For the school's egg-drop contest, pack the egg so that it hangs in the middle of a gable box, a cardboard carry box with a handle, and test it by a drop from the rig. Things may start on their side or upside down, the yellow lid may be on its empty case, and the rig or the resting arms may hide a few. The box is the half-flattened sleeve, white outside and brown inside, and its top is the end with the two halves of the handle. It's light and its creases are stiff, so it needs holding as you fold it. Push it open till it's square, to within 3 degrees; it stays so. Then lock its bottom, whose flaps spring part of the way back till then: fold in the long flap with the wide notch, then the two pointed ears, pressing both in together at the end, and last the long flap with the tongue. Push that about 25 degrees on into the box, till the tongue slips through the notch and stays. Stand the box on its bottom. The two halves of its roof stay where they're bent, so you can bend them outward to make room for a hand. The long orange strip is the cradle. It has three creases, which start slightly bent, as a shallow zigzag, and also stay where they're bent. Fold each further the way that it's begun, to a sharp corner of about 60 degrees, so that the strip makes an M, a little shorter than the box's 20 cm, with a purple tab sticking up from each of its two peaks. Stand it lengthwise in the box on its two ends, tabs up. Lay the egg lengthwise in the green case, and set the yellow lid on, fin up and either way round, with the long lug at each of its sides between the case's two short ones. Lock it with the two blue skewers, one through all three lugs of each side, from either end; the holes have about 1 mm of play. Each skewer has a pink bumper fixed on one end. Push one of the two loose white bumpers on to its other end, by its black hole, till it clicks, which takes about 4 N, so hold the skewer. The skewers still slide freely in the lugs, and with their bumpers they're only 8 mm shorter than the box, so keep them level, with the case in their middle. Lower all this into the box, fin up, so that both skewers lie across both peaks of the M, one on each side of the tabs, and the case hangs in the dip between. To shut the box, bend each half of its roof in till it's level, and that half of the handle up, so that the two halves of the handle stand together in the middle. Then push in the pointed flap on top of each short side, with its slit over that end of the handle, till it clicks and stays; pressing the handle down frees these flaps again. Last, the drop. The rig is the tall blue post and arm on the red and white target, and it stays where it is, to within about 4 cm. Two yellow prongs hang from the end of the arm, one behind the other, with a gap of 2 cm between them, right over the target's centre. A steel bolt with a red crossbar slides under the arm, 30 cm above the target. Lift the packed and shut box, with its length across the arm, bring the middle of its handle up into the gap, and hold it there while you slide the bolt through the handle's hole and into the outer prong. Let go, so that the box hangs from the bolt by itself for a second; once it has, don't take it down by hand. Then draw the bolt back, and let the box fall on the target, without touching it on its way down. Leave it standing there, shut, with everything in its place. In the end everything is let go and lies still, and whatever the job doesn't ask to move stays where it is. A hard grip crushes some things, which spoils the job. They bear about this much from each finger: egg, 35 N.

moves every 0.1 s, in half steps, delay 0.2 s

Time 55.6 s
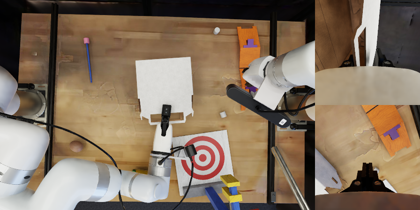C588 R579667271500600500586500449000e681584243 L512689252513520597498402520025e430611226

L500492498
hold
hold
hold
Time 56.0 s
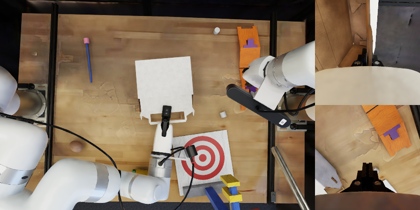C588 R579667271500600500586500449000e681584243 L512687252513520597498402520003e429610226

hold
L496478494484500499498
L493456488470500498498
L491428479458496495498
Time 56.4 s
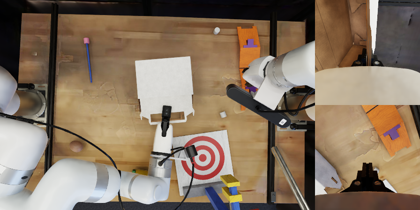C588 R579667271500600500586500449000e681584243 L512687252513522597498403523003e428608227

L484422473447494493498
L486416461443492487498
L479424455443490487498
L479430451443488489498
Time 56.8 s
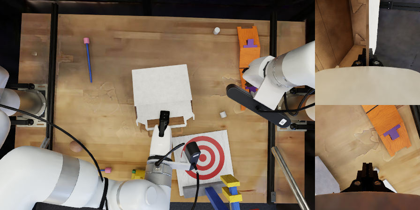C588 R579667271500600500586500449000e681584243 L509674246512554583493417555002e418592237

L479430451443484489498
L486454471445488489498
L492478492447492489498
L489500515461494492498
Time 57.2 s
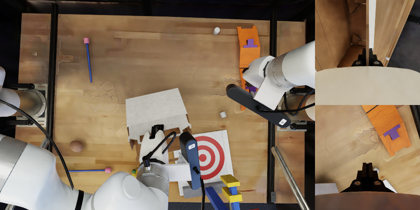C588 R579667271500600500586500449000e681584243 L505661234510585552481450584002e405582246

L491506521476498493498
L493508514488498499498
L497504510
hold
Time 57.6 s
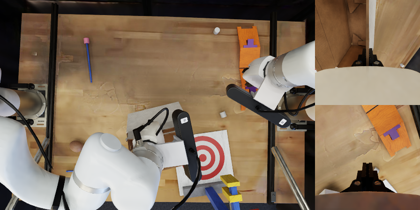C588 R579667271500600500586500449000e681584243 L504660235514595528477475594002e395577251

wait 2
L500502502
L500504500
L500506500
L500506502
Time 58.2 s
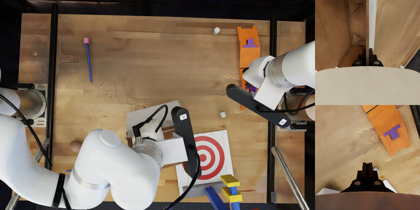C588 R579667271500600500586500449000e681584243 L503660235514595528477476594002e395577251

L500504502
L500504502
L500504502
L500506502
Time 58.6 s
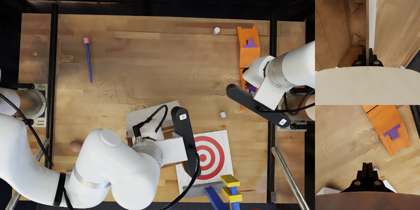C588 R579667271500600500586500449000e681584243 L503661235514595528477476594002e395577251

L500506500
L500506502
L500504502
L500504502
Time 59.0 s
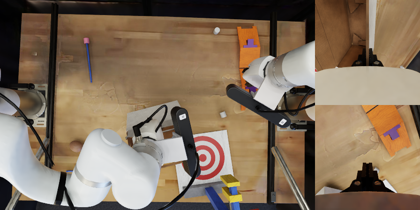C588 R579667271500600500586500449000e681584243 L503662235514595528476476594002e395577251

L502506500
L500506500
L500504502
L500500500
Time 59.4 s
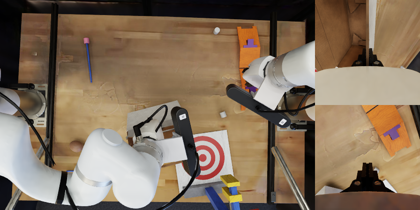C588 R579667271500600500586500449000e681584243 L503663235514595528476476594002e395577251

hold
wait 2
L493502522494500498498
L487504545490500497498
L482506567490498497498
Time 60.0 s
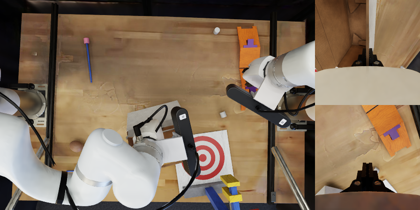C588 R579667271500600500586500449000e681584243 L503663236515595527477477595002e394577252

L480506569488498497498
L478508573486498497498
L478512571486498497498
L478514571488496497498
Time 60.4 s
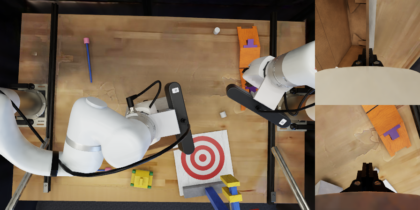C588 R579667271500600500586500449000e681584243 L501664248518597517477487596002e387575254

L480516569488498497498
L483520557490498499498
L487524543492496500498
L493514520
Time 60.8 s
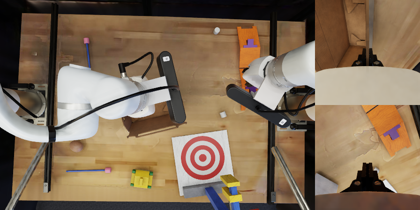C588 R579667271500600500586500449000e681584243 L497667261520598507477497597002e381574256

L496506508
hold
hold
hold
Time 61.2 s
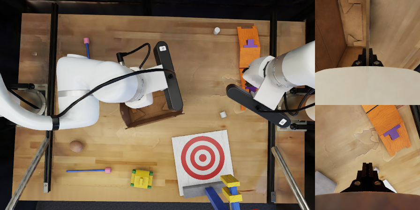C588 R579667271500600500586500449000e681584243 L496669265520598505475500597002e381574256

R500500500500500500528 L500500500500500500518
R500500500500500500528 L500500500500500500518
R500500500500500500521 L500500500500500500514
R500500500500500500506 L500500500500500500505
hold
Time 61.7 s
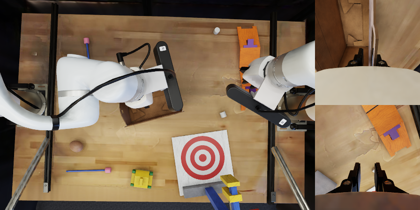C588 R579667271500600500586500449024e681584243 L496669265520598505475500597017e381574256

hold
hold
R493504510498524502500 L498474500
R485508521498546504500 L496448498
R482512527498554504500 L500418496
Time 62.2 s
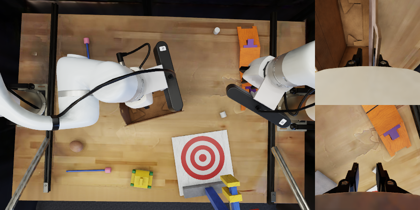C588 R578667272500600500584500445027e680584243 L495669265519598505475500597020e380574256

R480512527498560504500 L498406494500498496500
R476514534496574504500 L498430470496476496500
R470516540494584506500 L497462446490456499500
R471518544492586506500 L493486416488440501500
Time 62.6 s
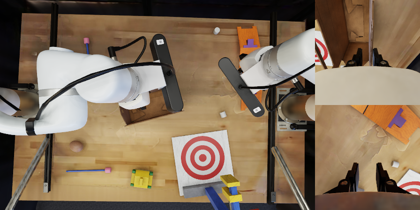C588 R574670278495600500550502413027e675582240 L494654264519598505470501595020e376574255

R471518544490588505500 L492494398486422501500
R471518544490588505500 L489502382484420503500
R471518544488588505500 L487504383484418503500
R470518542486588505500 L487504383488416503500
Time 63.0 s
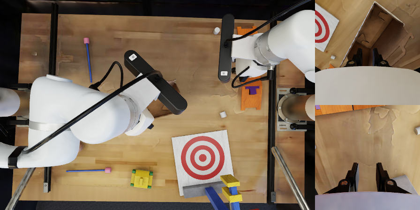C588 R567673287489599498482496402027e665578240 L492651246516599504424509564020e376574254

R469518544486588505500 L489506380488416505500
R468518542484586505500 L488508376488414505500
R470518542482586505500 L489508378490414503500
R471518544482586503500 L489516378490414503500
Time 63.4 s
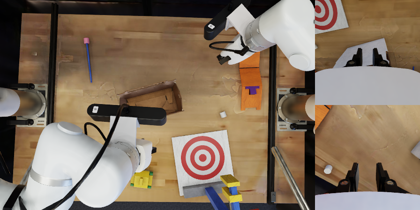C588 R560677296483599497422485439027e655576242 L489653221510599503401510498020e381574252

R469518544480586503500 L487526381490416505500
R479510523490546503500 L492518426496454504500
R481512523488546501500 L492540430496456504500
R470514536480578503500 L492568408494424504500
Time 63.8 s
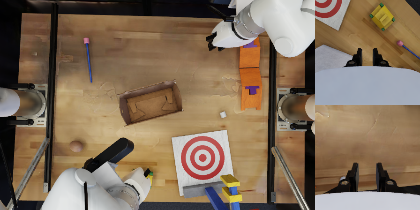C588 R554680305478597497402478498027e646574248 L486657198506600502421506439020e391576250

R469518546476584503500 L482602407496436506500
R469518544474584506500 L489614423498448504500
R469518544474584504500 L489612445498458506500
R470518542474582502500 L489602455498464506500
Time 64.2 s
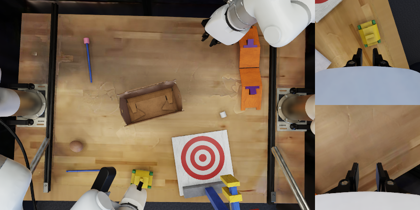C588 R548683312473596495420480556027e639575254 L485673181503600501460502408020e402580246

R474512534480562503500 L494570470500474504500
R480510527484546503500 L495546478500486502500
R483508523484542501500 L501518490500494500500
R485508523486540501500 L500506498
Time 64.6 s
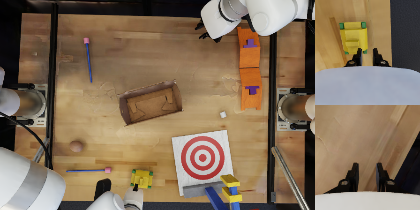C588 R543686320468595495463493593027e633576260 L483691172500600500484500401020e412586241

R491504515492522500500
R496502502
hold
hold
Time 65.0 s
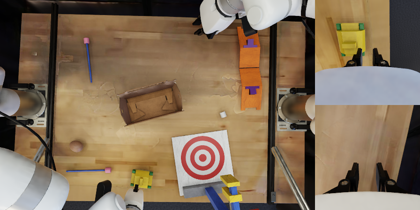C588 R540687323467594494484500599027e630577263 L483693171500600500485500401020e413587240

hold
L500500502500500500540
L500500502500500500540
L500500500500500500540
L500500500500500500537
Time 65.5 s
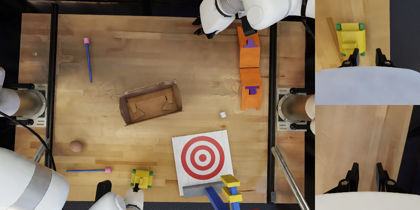C588 R540687323466594494484500599027e630577263 L483693171499600500485500401040e413587240

L500500500500500500526
L500500500500500500513
hold
hold
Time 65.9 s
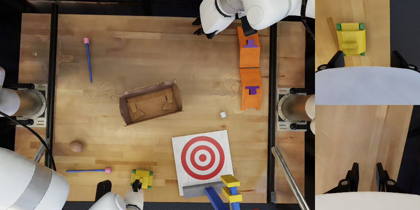C588 R540687323466594494484500599027e630577263 L483693171499600500485500401085e413587240

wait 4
L509512517
L516526535
L519546547
L517558545
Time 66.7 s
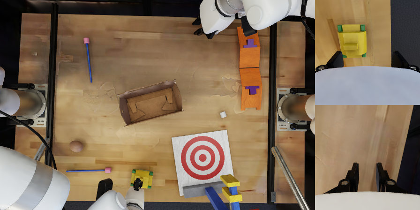C588 R540687323466594494484500599027e630577263 L485694173500600500484500401086e413587241

L508566530
L501568510
L494556500
L496542502
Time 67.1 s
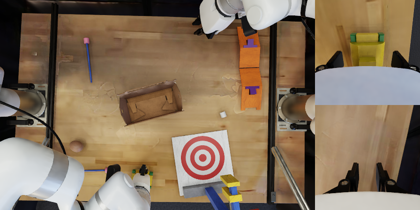C588 R540687323466594494484500599027e630577263 L488706180500600500485500401086e417590242

L498522502
L498508500
hold
hold
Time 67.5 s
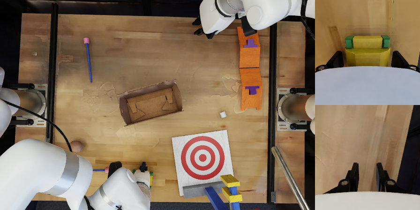C588 R540687323466594494484500599027e630577263 L487713180499600500485500401086e420593241

hold
hold
L500500500500500500460
L500500500500500500460
L500500500500500500460
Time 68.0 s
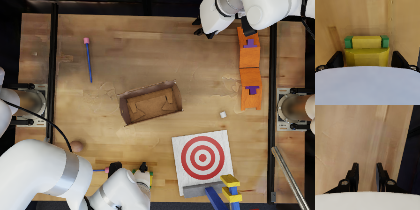C588 R540687323466594494484500599027e630577263 L487713180500600500485500401081e420593240

L500500500500500500460
L500500500500500500460
L500500500500500500460
hold
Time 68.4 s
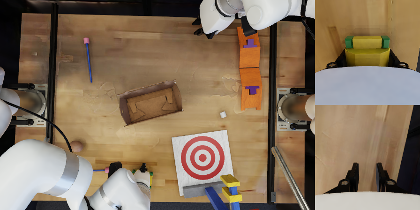C588 R540687323466594494484500599027e630577263 L487713180500600500485500401067e420592241

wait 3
L500474500
L498448502
L487446521500506498490
L473460544500510498490
L445482579500516500490
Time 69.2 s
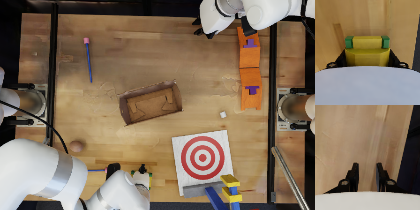C588 R540687323466594494484500599027e630577263 L487707181499600500483500401067e416589242

L428496603500524500490
L415506619502526502490
L413508621502526502490
L411506624502524502490
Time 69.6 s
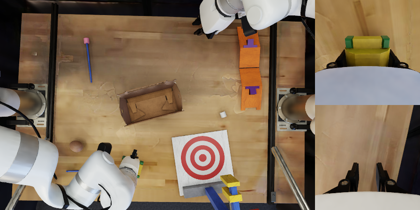C588 R540687323466594494484500599027e630577263 L476702198501600499468499405067e402580248

L411506624504524502490
L415504623504524500490
L415504623502524500490
L430504630502526500490
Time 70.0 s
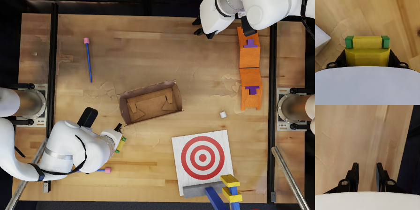C588 R540687323466594494484500599027e630577263 L459703223500600500448500415067e380574251

L444504636500526502490
L484502635500526502490
L522502635500528500490
L562500622498524498490
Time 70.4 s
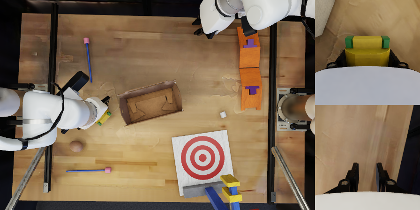C588 R540687323466594494484500599027e630577263 L447703250500600501428500430067e364575251

L587498611498522498490
L599496606500524500490
L603496606500522500490
L607496606500524498490
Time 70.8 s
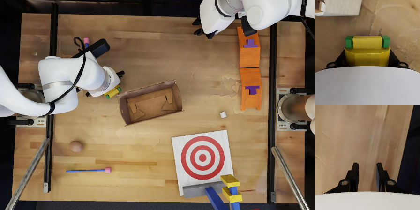C588 R540687323466594494484500599027e630577263 L459704275499600500414499449067e378574257

L607496608500524496490
L605494606500524496490
L605494606502524498490
L594496594502520498490
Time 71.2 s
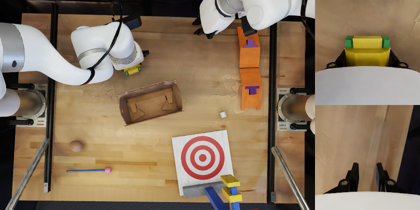C588 R540687323466594494484500599027e630577263 L480704297499600499405499468067e398579266

L583500581502518496490
L553518551502510498490
L530538524500504498490
L510544507
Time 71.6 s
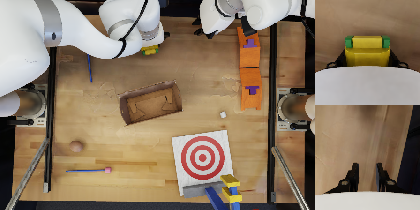C588 R540687323466594494484500599027e630577263 L497705315500600500401500483067e412588275

L500538502
L500520500
L500506500
hold
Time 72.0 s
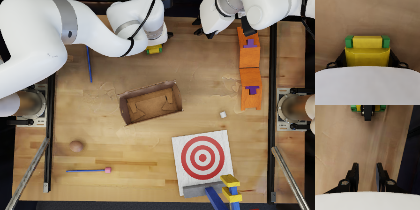C588 R540687323466594494484500599027e630577263 L499713317500600500401500484067e417592278

hold
hold
L500500500500500500516
L500500500500500500516
L500500500500500500514
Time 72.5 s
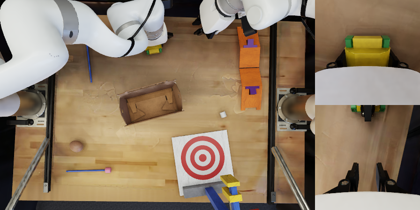C588 R540687323466594494484500599027e630577263 L499713317500600500401500484067e417592278

L500500500500500500505
hold
hold
hold
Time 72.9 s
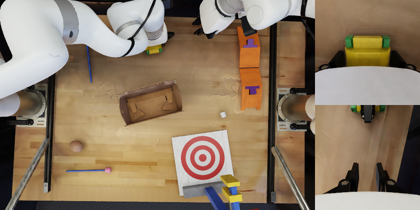C588 R540687323466594494484500599027e629577263 L499713317500600500401500484081e417592278

R478502497 L500474500
R456504495 L500448500
R425508487 L498410492502506498500
R403510486 L489388481502512500500
R385512481 L480374467502518500500
R377512481 L471372456500524500500
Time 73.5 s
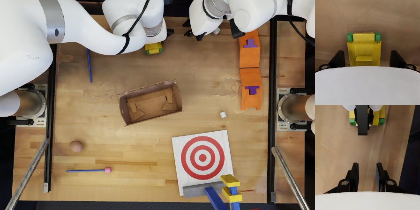C588 R529689322467594494485501599027e623579267 L497700315499600500401499488081e411587275

R389510483 L469372452500526500500
R442504494 L484426475502514498500
R484500503 L500480496
R500500504 L496504500
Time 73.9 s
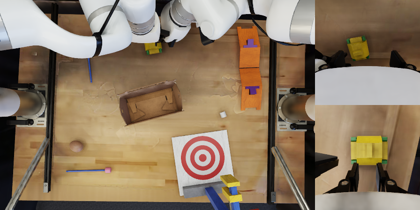C588 R507691318467594494484501599027e611586272 L492675307499600500400499504081e398579268

hold
R484502499 L485462483500510502484
R468504496 L472422466500520502484
R459504492 L475402457500522498489
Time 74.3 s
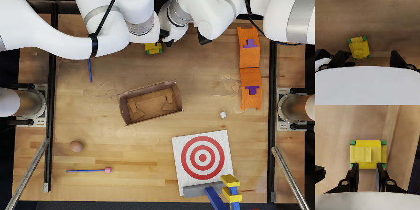C588 R505691318466594494485500599027e609587273 L490673306498600500400498506079e396578266

R460504494 L473406458500522500500
R478502497 L456416437500534502500
R494500500 L441422413500548500500
L428450396500554502500
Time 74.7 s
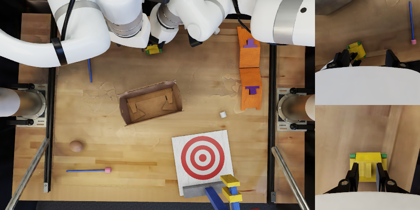C588 R498692317467594494484501599027e605589274 L483654297496600500403496525067e385575260

L419476393500558504500
L415496387498560506500
L415500389498560506500
L413504389498560506500
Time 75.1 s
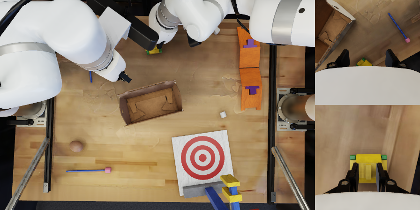C588 R498692316466594494484500599027e605590274 L468645275495600502423495563067e367574252

L413504389498558504500
L415512391496558504500
L415522393496560506500
L422550401498554506500
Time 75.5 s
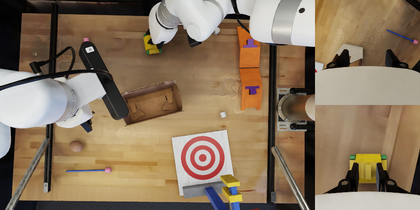C588 R498692317466594494484500599027e605590274 L450645251492600502459494591067e349578248

L428572408498550506500
L435600426498542506500
L446616439498534504500
L447626451498532506500
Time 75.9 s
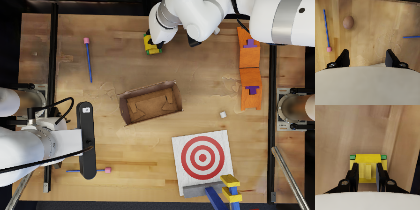C588 R498692317466594494484500599027e605590274 L435656230490599503499497600067e338583251

L449628455500530506500
L454618463500524508500
L458604468500522508500
L471574478500516504500
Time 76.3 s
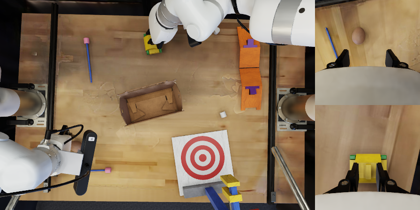C588 R498692317466594494484500599027e605590274 L426681218489599503522499598067e339582254

L477550485502512504500
L488524493
L494508498
hold
